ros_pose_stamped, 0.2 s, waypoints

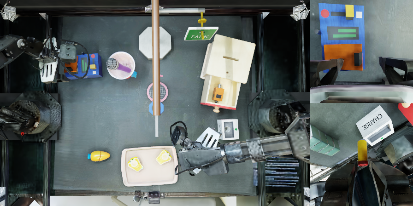R -104 -212 131, 4 -58 -82, 85 -41 33, 14. L 168 319 94, -18 -26 -95, -98 -5 20, 59. Camera 19 -3 861, 4 0 -100, 0 -100 0
right_pose: {position: {x: -0.1039, y: -0.2120, z: 0.1309}, orientation: {x: 0.829, y: 0.470, z: -0.132, w: 0.272}}
right_gripper: {position: 0.0144}
left_pose: {position: {x: 0.1684, y: 0.3190, z: 0.0941}, orientation: {x: 0.726, y: -0.669, z: 0.025, w: 0.160}}
left_gripper: {position: 0.0593}

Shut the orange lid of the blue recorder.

right_pose: {position: {x: -0.1032, y: -0.2121, z: 0.1305}, orientation: {x: 0.687, y: 0.662, z: -0.196, w: 0.227}}
right_gripper: {position: 0.0075}
left_pose: {position: {x: 0.1595, y: 0.3172, z: 0.0742}, orientation: {x: 0.724, y: -0.670, z: 0.019, w: 0.164}}
left_gripper: {position: 0.0602}
